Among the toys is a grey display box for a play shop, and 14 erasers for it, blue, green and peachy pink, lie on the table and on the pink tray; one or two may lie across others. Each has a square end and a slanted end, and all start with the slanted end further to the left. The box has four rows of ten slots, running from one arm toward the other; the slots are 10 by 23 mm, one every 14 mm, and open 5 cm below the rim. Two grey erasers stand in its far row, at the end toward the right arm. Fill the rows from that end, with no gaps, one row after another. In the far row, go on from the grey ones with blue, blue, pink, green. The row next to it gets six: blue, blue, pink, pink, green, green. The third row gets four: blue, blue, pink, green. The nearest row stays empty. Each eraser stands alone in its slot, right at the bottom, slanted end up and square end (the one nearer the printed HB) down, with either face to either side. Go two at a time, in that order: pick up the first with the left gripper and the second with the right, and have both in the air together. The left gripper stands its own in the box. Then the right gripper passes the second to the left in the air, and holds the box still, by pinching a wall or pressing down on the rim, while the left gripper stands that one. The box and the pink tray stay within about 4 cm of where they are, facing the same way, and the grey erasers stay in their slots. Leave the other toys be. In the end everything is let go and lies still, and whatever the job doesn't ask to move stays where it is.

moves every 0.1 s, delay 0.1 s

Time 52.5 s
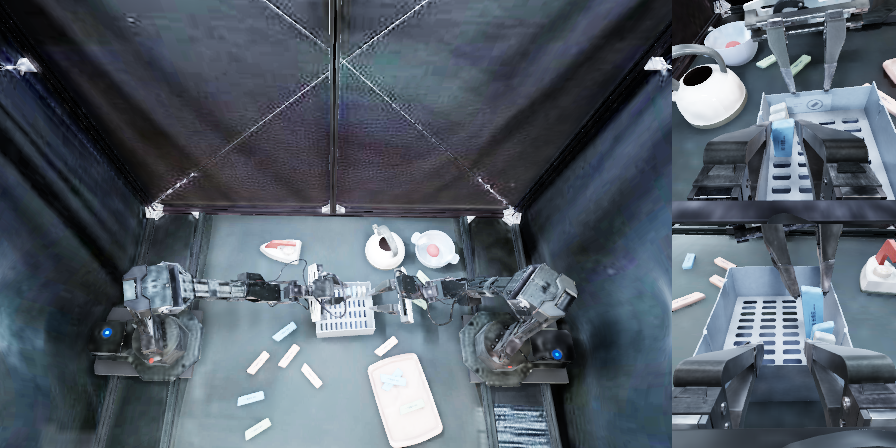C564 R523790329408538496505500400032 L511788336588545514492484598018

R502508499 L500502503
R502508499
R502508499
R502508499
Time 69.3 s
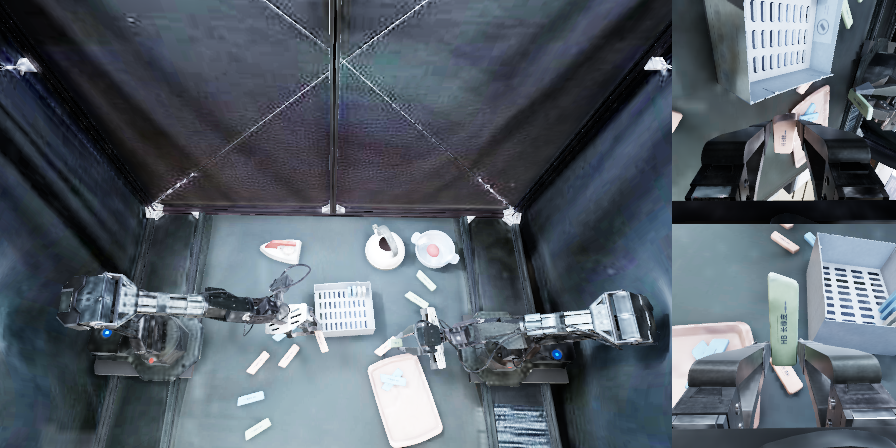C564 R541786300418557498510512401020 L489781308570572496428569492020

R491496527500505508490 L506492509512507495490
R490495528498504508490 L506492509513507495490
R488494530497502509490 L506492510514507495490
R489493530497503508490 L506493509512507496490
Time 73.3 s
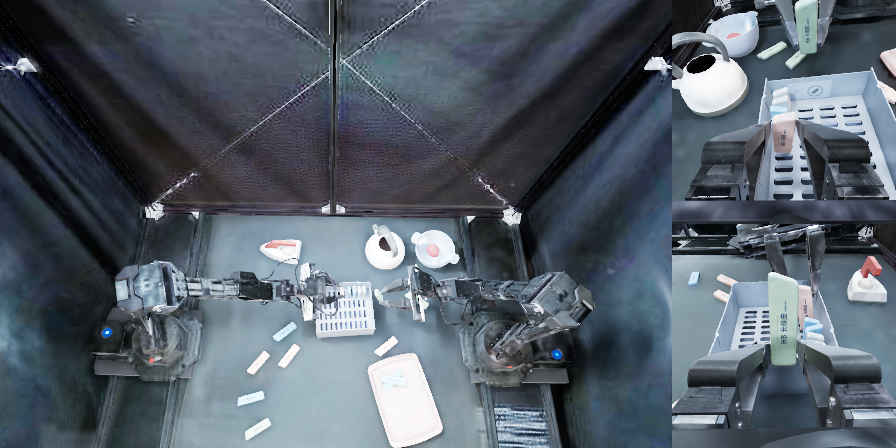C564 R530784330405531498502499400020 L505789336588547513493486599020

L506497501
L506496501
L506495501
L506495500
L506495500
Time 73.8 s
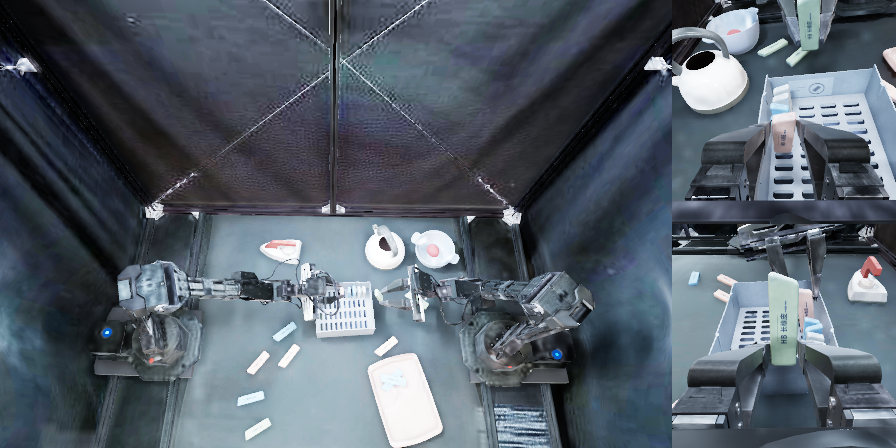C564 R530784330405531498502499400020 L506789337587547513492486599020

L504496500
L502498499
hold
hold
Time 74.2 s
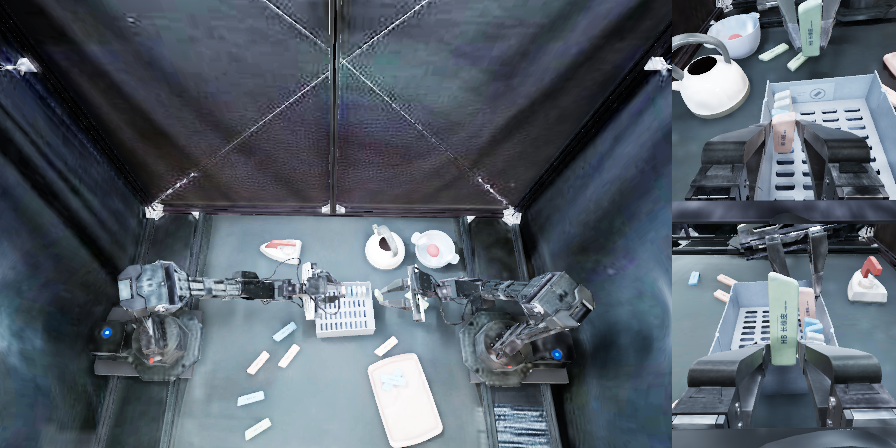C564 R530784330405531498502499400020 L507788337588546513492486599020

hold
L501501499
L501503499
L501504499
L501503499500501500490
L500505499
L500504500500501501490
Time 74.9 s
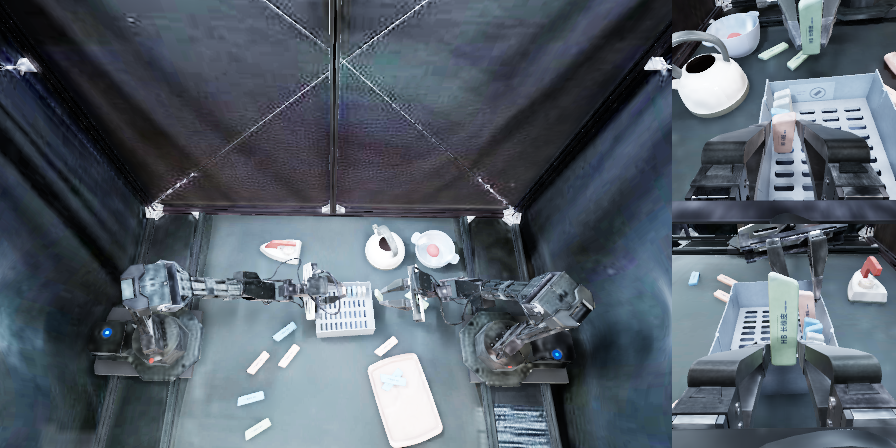C564 R530784330405531498502499400020 L507790337588546513492486599020

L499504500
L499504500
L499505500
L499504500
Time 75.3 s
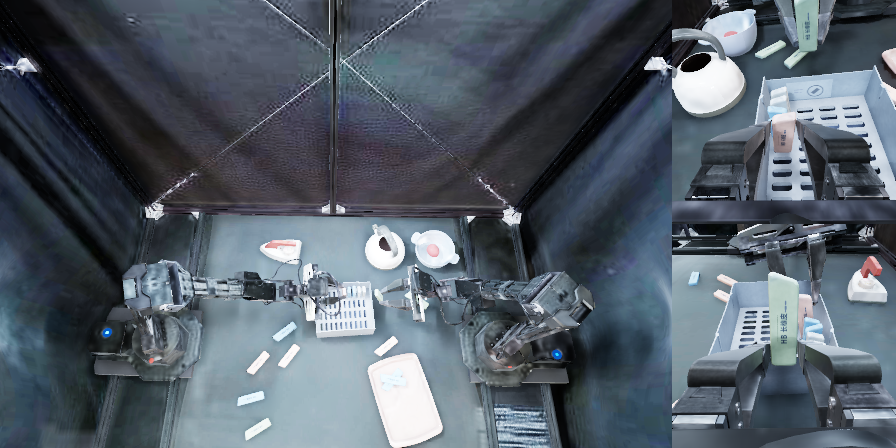C564 R530784330405531498502499400020 L507791336588546512493487599020

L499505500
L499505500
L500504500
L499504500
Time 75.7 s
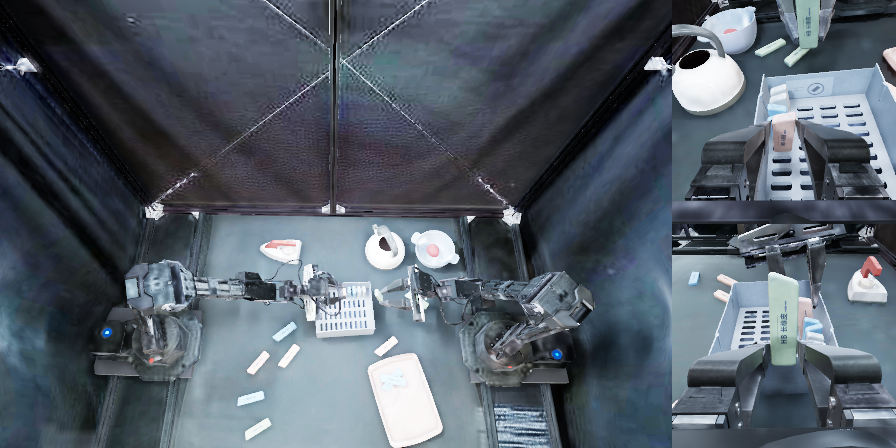C564 R530784330405531498502499400020 L507792337588546512493487599020

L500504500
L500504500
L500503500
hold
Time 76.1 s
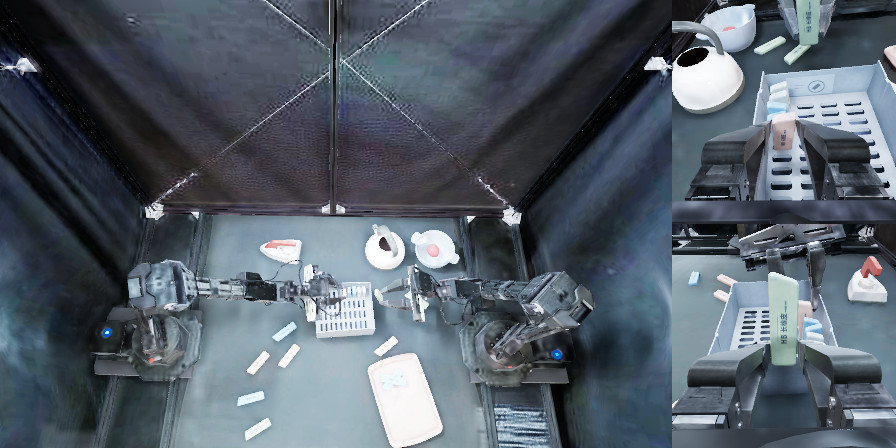C564 R530784330405531498502499400020 L507793337588546512493487599020

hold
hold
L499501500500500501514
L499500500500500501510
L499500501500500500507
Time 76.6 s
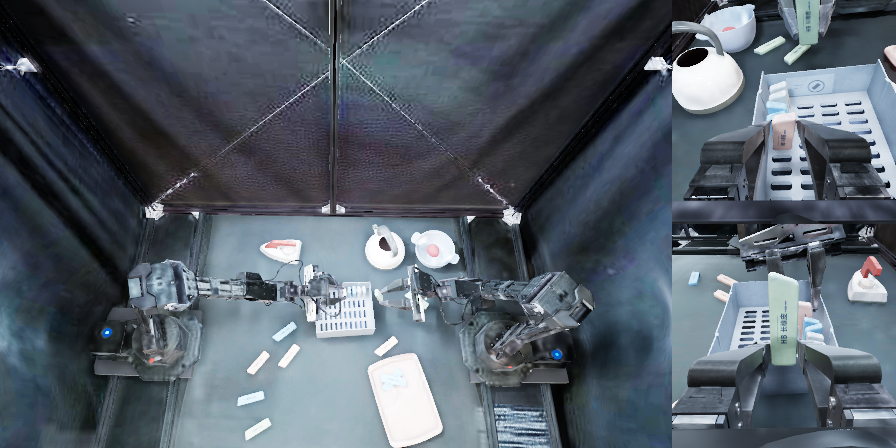C564 R530784330405531498502499400020 L508793337588546512493487599025

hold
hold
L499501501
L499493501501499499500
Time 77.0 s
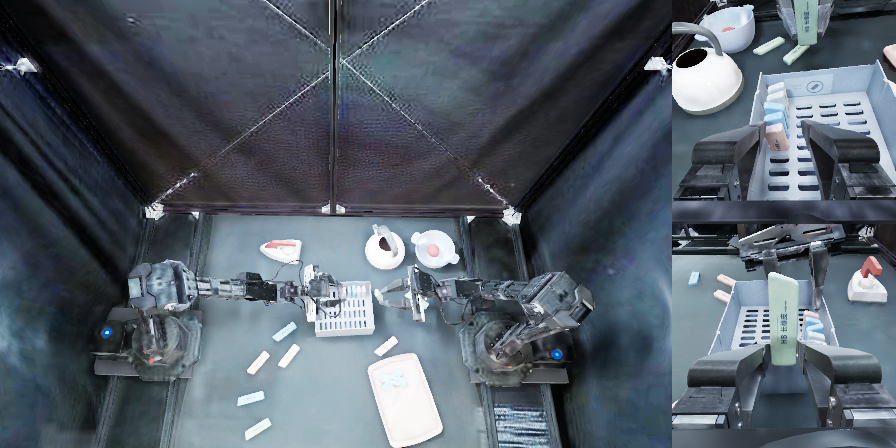C564 R530784330405531498502499400020 L508793336588546512494487599029

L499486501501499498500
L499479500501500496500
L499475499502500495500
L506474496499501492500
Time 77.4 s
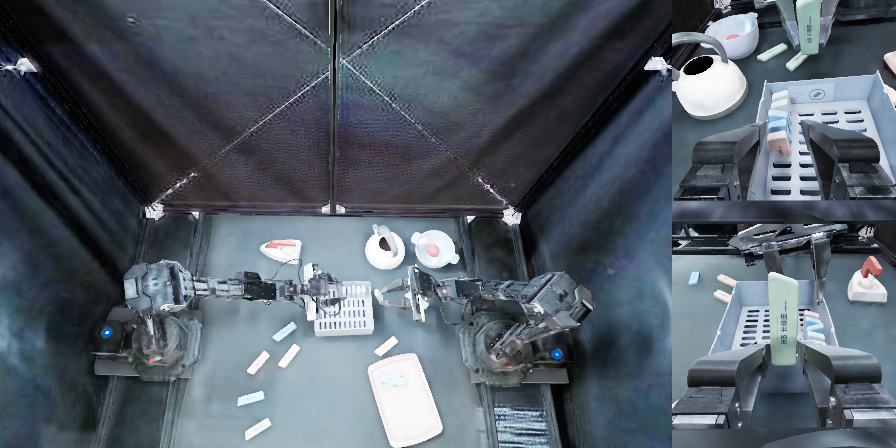C564 R530784330405531498502499400020 L508789337589544513492486599029

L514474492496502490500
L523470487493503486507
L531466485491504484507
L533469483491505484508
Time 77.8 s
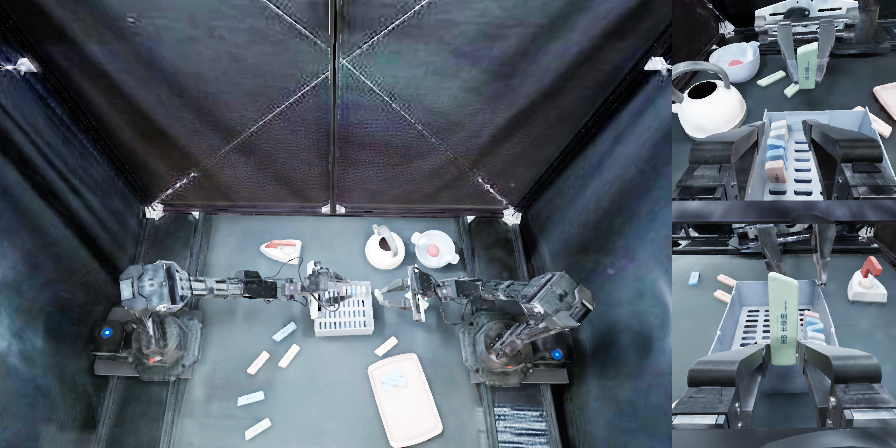C564 R530784330405531498502499400020 L513781335594534510492493599033

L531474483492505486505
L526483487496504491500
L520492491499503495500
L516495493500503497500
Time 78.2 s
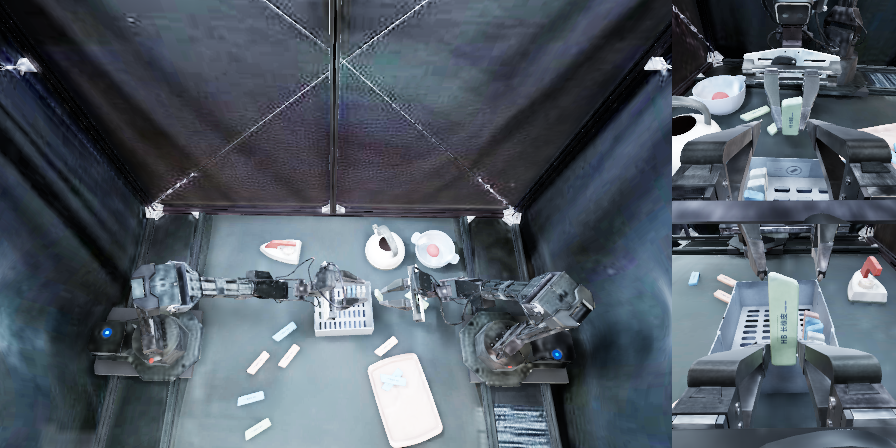C564 R530784330405531498502499400020 L521774332598521505495502600039

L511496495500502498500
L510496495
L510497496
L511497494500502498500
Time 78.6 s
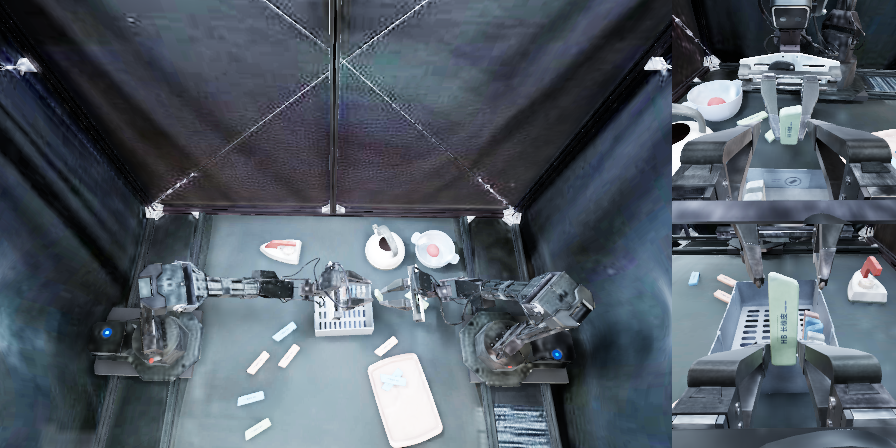C564 R530784330405531498502499400020 L525774332598520503496502600039

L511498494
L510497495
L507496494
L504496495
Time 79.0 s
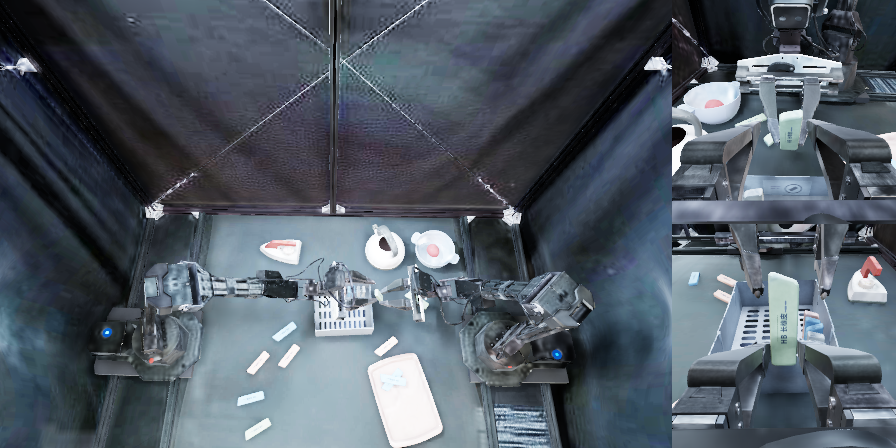C564 R530784330405531498502499400020 L528774332598519503497503600039

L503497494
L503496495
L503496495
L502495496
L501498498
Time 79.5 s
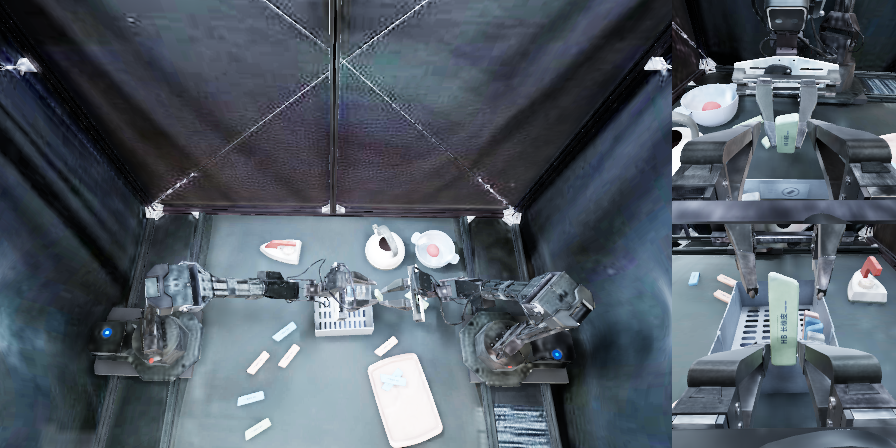C564 R530784330405531498502499400021 L529774331598519502497503600039

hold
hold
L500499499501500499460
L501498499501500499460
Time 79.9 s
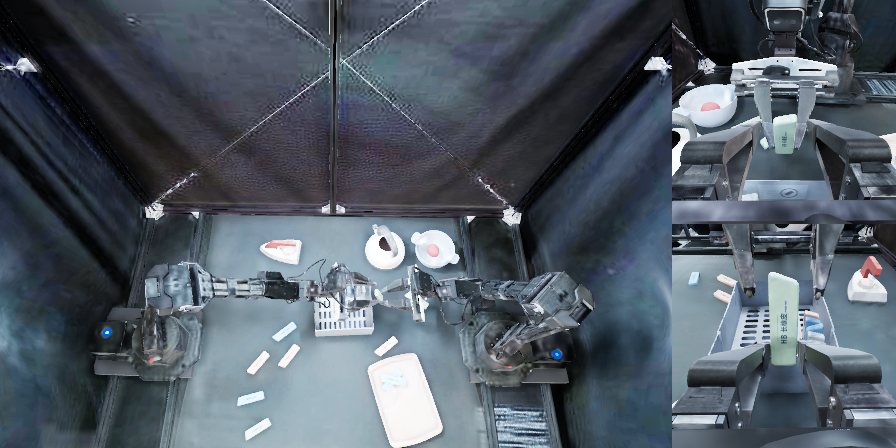C564 R530784330405531498502499400021 L529774331598518502498503600032

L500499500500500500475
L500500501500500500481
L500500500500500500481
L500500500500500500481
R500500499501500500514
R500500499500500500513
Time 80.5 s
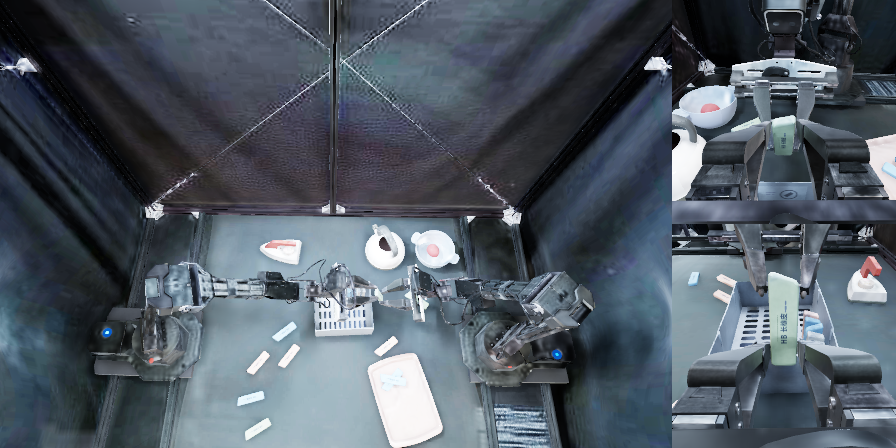C564 R530784330405531498501499400021 L529773331598518502498503600020

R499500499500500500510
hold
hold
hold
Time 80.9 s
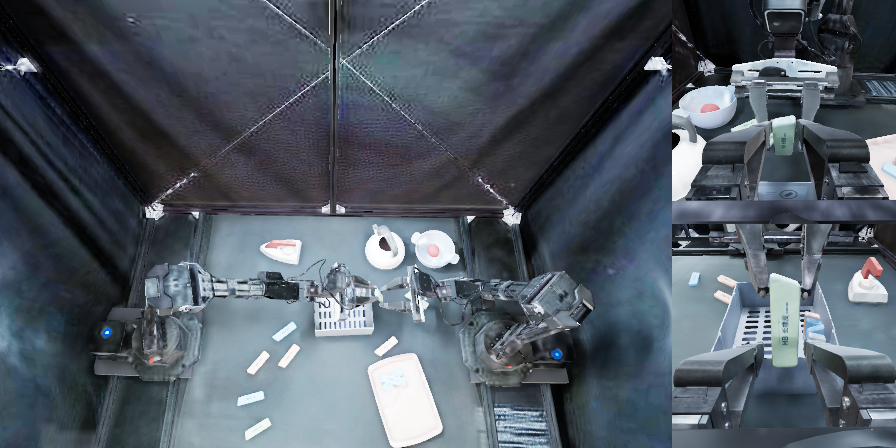C564 R530784330405531498502499400031 L529774331598518502498503600020

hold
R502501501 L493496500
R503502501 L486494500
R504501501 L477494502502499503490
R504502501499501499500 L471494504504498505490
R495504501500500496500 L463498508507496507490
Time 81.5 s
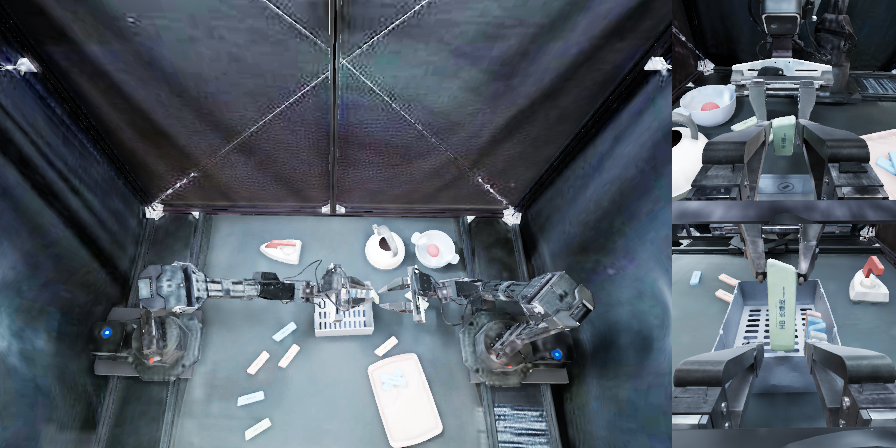C564 R531784329405531498502499400031 L525772329598520502498501600020

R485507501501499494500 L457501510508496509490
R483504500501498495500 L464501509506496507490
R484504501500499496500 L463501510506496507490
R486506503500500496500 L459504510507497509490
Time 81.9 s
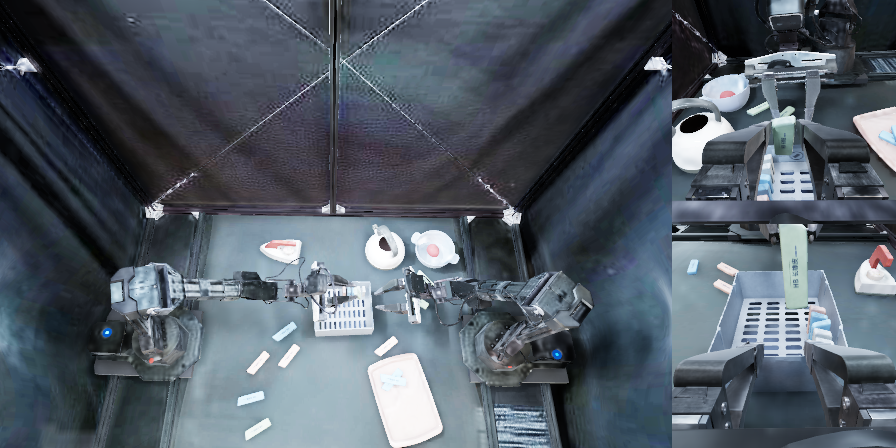C564 R528786329407537497503499400031 L513771331596527506496492600020

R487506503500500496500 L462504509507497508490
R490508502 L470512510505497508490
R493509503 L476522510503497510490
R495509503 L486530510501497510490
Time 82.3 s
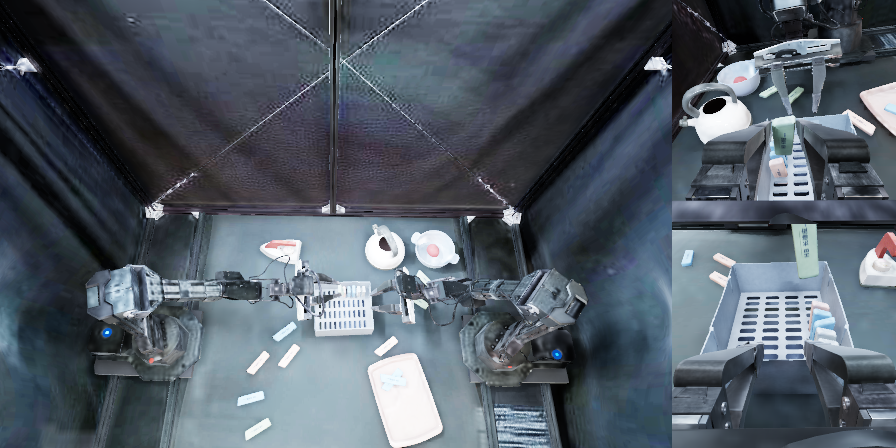C564 R525789329409541497503498400031 L503772333593534511495484599020

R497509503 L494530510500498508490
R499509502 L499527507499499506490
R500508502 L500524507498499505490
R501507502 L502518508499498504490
